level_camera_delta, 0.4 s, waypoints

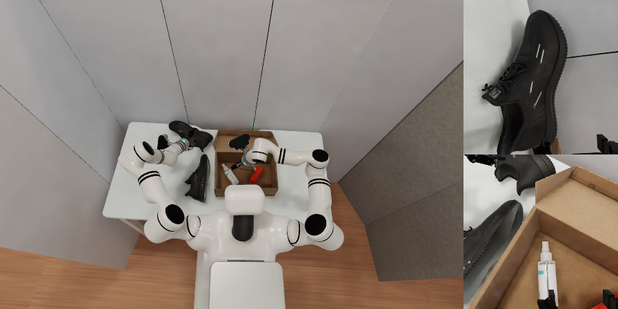R 57 1151 552, -18 94 28, 87 2 50, 62. L -177 1167 729, 28 63 73, 20 -78 59, 62. Camera 1329, 1 88 47, 100 -2 0

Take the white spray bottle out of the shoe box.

R472544475490496492500 L498499501500500500500
